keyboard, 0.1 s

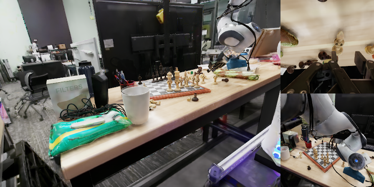R 475 198 959, -26 71 65, -94 -2 -35, 37. Camera 266, -3 32 95, 100 8 0

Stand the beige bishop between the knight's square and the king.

> a1 f7 w2 x1
